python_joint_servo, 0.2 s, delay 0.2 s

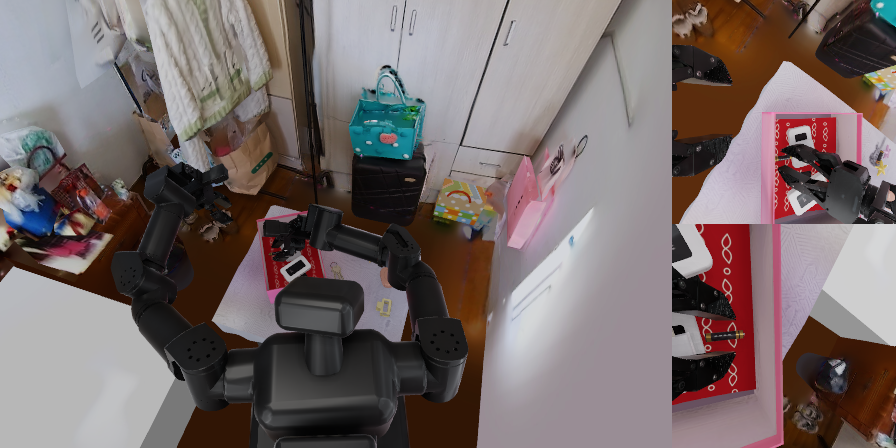R joints -73 -4 88 -64 -29 34 38, 504 171 40, 7 54 -84, 98 10 15, 11. L joints -71 45 -57 -61 3 22 -86, 587 316 170, 8 -42 -90, -98 -19 0, 25. Camera -184 -10 1304, 53 -2 -84, -3 -100 1
right.servo_j([-1.271, -0.066, 1.539, -1.114, -0.514, 0.591, 0.671])
right.gripper.move(0.011)
left.servo_j([-1.246, 0.779, -1.002, -1.072, 0.051, 0.385, -1.492])
left.gripper.move(0.025)

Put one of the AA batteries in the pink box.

right.servo_j([-1.263, -0.055, 1.543, -1.091, -0.509, 0.579, 0.671])
right.gripper.move(0.000)
left.gripper.move(0.026)
